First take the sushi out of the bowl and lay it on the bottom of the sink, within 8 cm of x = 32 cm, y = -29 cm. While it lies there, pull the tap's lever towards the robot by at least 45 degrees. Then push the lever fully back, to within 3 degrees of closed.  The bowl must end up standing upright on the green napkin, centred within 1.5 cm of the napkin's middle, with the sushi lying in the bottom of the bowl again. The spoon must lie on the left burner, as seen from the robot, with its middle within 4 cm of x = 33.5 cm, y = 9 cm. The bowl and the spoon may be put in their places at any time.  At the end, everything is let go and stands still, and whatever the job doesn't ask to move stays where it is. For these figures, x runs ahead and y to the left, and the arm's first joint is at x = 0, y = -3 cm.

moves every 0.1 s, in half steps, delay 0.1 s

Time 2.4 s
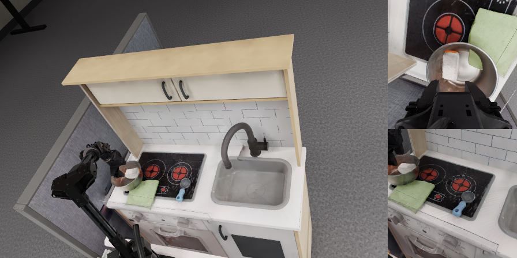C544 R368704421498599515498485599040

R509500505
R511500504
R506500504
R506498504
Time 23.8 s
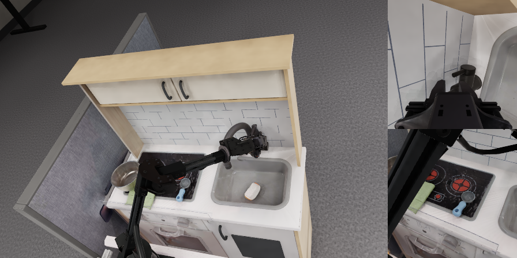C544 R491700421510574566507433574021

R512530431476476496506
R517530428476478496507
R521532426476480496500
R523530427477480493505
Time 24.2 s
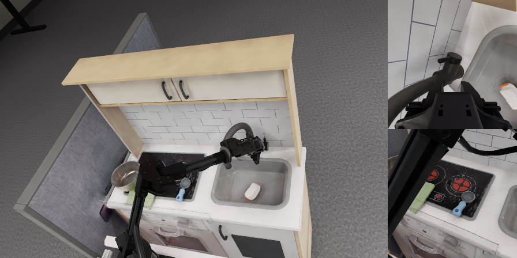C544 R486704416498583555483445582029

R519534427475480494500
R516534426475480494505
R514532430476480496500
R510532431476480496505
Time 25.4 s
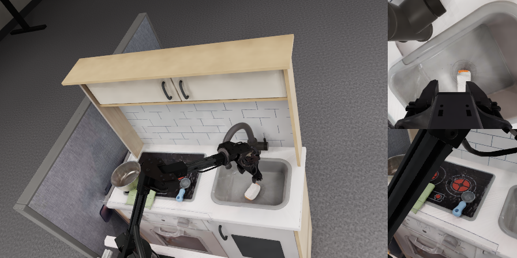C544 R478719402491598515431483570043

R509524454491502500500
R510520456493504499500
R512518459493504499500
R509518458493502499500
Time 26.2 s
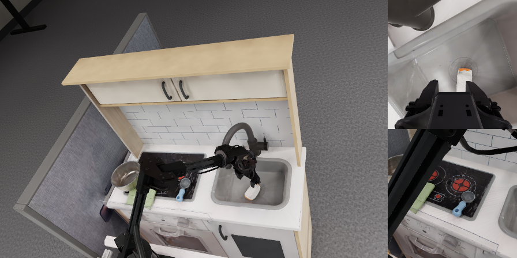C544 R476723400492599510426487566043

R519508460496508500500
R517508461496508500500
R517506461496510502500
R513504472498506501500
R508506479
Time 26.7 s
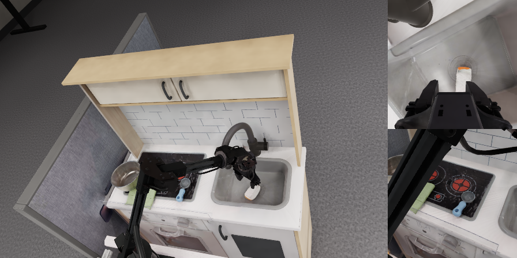C544 R476723399492599509427488567043

R507502486
R504502494
hold
hold
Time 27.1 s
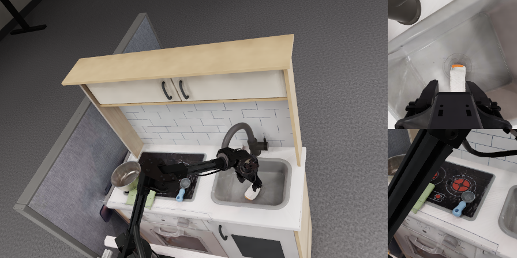C544 R477724397492599509427488568043

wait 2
R498516501
R497528504
R493532503
R495520503
R494514507
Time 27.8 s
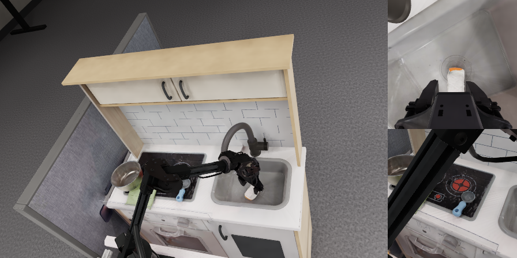C544 R477729397492599508428489568043

R494516505
R495516504
R494514507
R494514507
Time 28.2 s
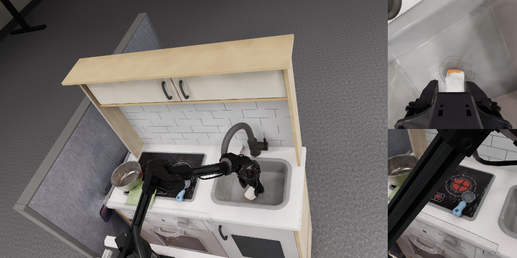C544 R477732396493599508428489568043

R495514504
R496510506
R495504504500502500460
R498500505500502500460
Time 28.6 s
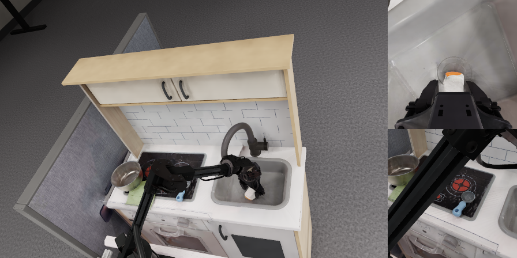C544 R477734396493599508428489568029

R497500504501500502472
R497500504501500502475
R496498506500500500475
R497500504500500500475
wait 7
R504456489
R506416480
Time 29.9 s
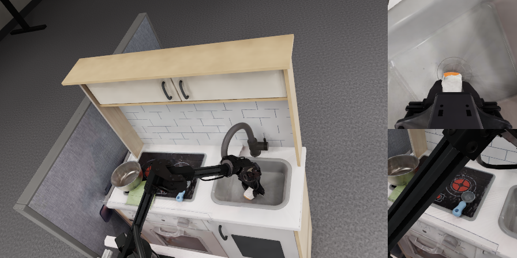C544 R476733396491599507428488568026

R500398467
R497392460
R475432450499498494490
R458470449498496492490
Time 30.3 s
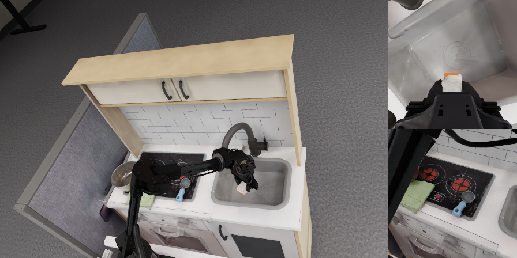C544 R473716390491599507427488567026

R451486452497494495490
R444486471498494496490
R438484485499496494490
R436486495499496494490
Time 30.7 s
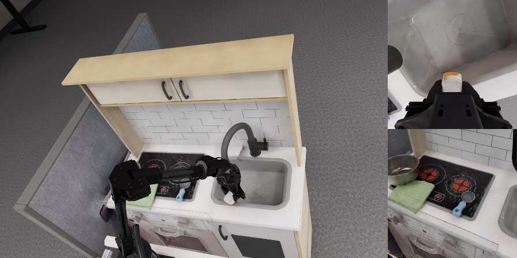C544 R461715382492600505425491565026

R436484510498496496490
R434480524
R435482526500494496490
R436482528500492496490
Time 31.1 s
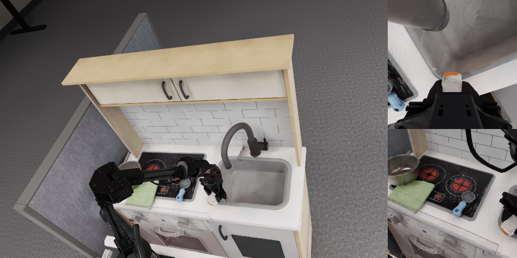C544 R448712385493600503424493565026

R434482529500494496490
R436482528500494496490
R434482529501494497490
R434482529501494497490
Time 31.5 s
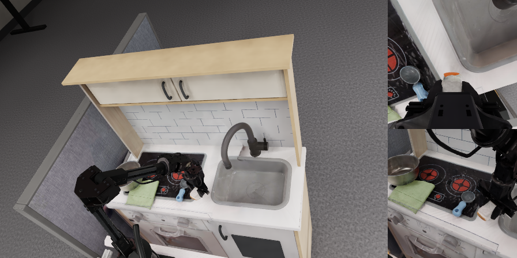C544 R435709391495600503424494564026

R434482529501494497490
R431484528499494498490
R430484526499492498490
R433484527499492498490
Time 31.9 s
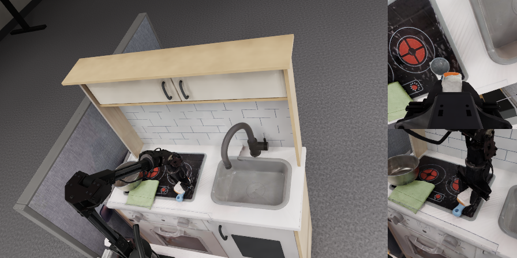C544 R422707397495600503423495563026

R433484527498494496490
R431482528500494496490
R431482528501492497490
R431482528501492497490
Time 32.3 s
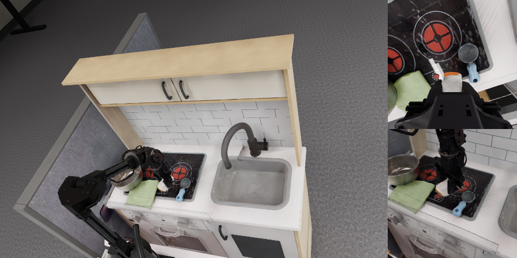C544 R408705400496600499422498563026

R434480533501494497490
R433482531502492499490
R432484529501492497490
R432482529501494497490
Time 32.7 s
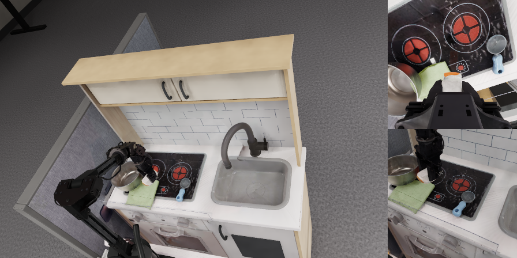C544 R396701406497600500421498561026

R432484529501494497490
R434486529499494498490
R434486529499494498490
R441488525
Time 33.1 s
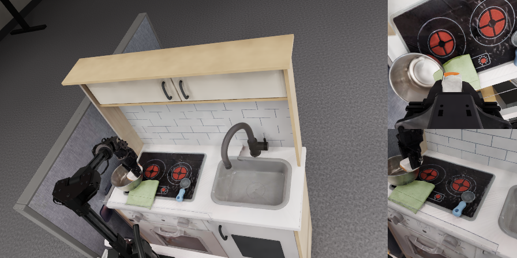C544 R383698411498600499420499560026

R459492517
R468500517
R475506516
R475508514
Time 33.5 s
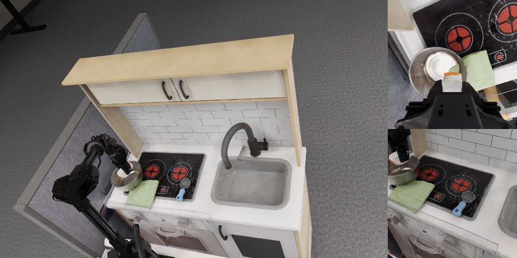C544 R375698415498600499419499559026

R479506512499496498490
R484506512
R487504510
R489502510
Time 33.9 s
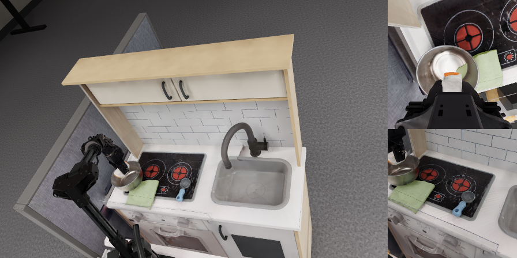C544 R371700417499600498418500558026

R489502510
R489502510
R490500507
R496498506
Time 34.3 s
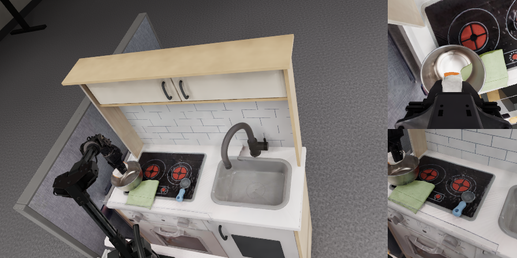C544 R369701417499600498418500558026

R500498504
R502498504
R502496504
R502496504
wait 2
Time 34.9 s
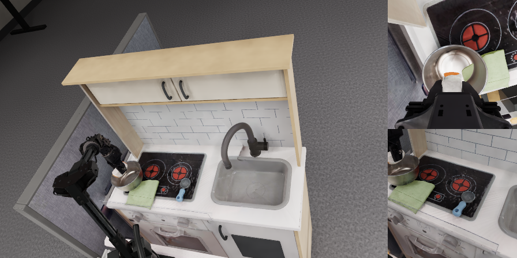C544 R369701418499600499418500557026

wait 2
R502522499
R500544500
R499534498
R499534494
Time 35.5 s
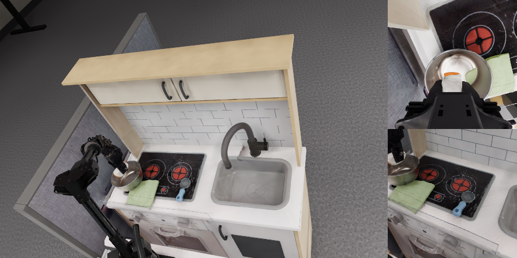C544 R369704419499600500418499558026

R500536496
R501540493
R502524495
R499520494
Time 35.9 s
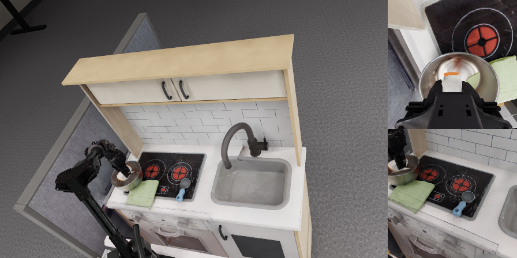C544 R369710419499600500418499558026

R498520496
R499524494
R499522494
R499520494
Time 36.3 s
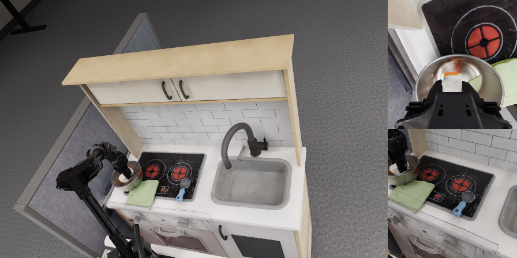C544 R369713420499600500418499558026

R497520495
R499518494
R499512494500500500514
R497506495500500500514
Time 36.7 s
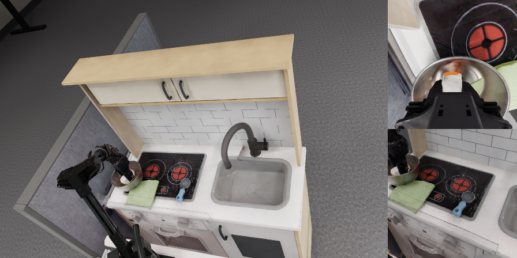C544 R369715419499600500419499558027

R497504495498500501512
R497504495
R498504496
R500504496
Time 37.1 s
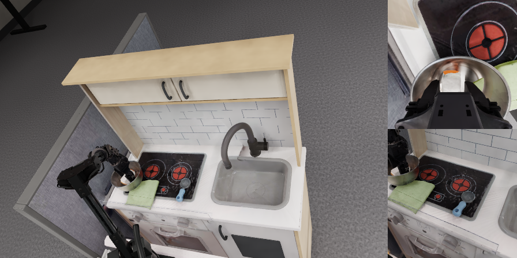C544 R369715419499600500419499558039

R500504496
hold
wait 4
R497464504
R492426506
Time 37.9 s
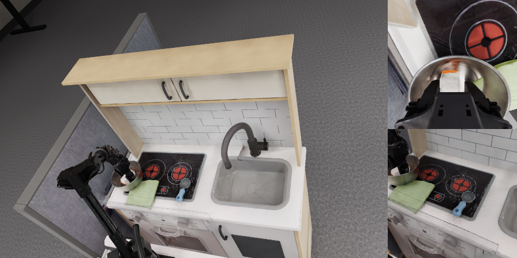C544 R370716418500600497419502558039

R479424516497498493495
R467432533497500484495
R462462531491498480491
R462482527490498483493
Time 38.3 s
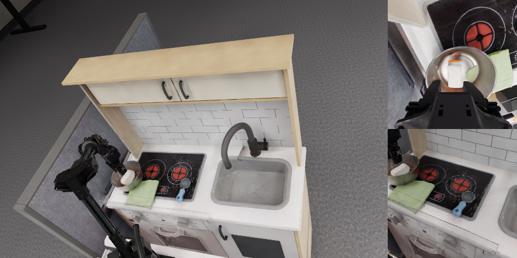C544 R365702421509599492419512558032

R470496521491498485500
R483496515496498491500
R487502510497500493495
R493506512497502495495
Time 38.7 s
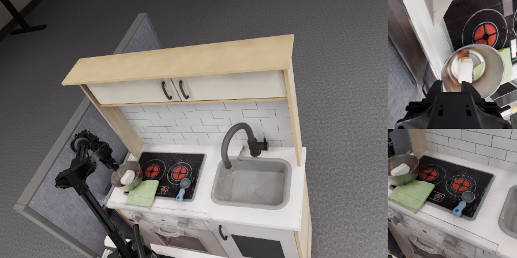C544 R360702424516598486420521556027

R490508511497500495500
R489506510497500495500
R491506509499500494500
R492506511
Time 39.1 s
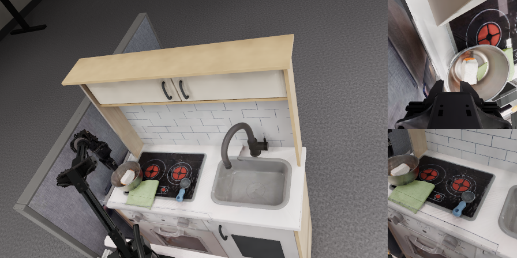C544 R358705425519597484421525555025

R492504511498500496500
R496500506
R499498503
R499496503
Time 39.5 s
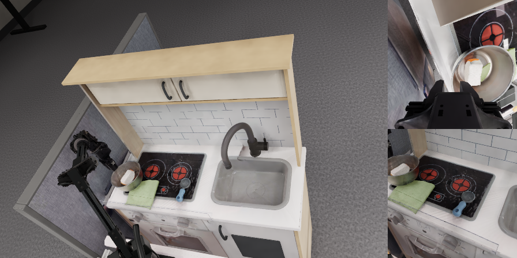C544 R357706426521596482421527555025

R500494504
R502496504
R500494504
R501496502
hold
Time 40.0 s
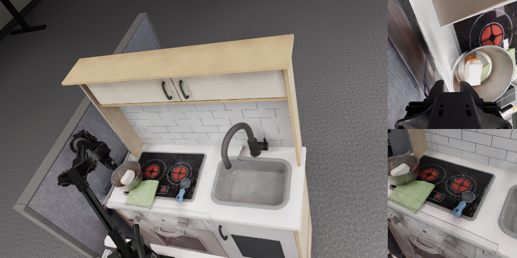C544 R357705426521596483421527555025

hold
R504514498
R508524498
R507528497
R507518497
R509518496
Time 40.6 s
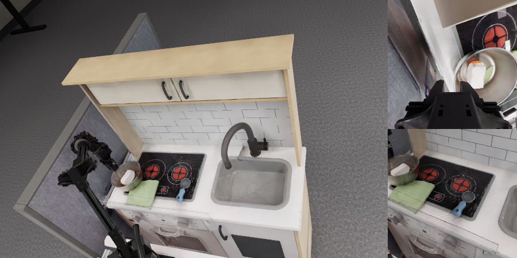C544 R357708426521597484421526555025

R510518498
R510520498
R510518498
R509520496
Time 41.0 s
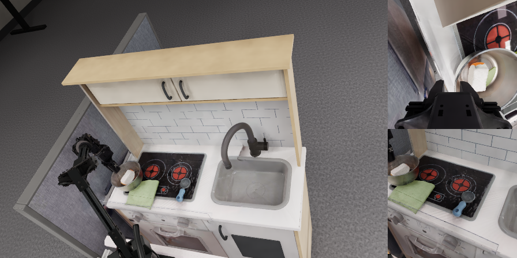C544 R358711426521597485420526555025

R509520496
R507512497499500498476
R507508497499502498476
R505504497500502500489
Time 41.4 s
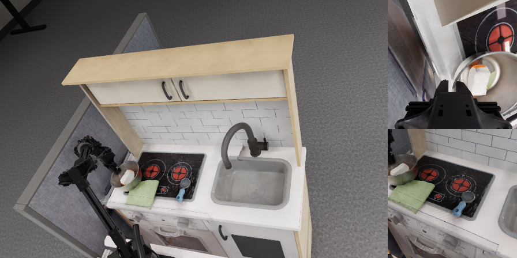C544 R358713426521597485420526555006

R504506498500500500495
R504504500500500500495
R504504498498500501495
R504504498
R502504499
R502504499
hold
R501504497
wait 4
R500482500
R500462500
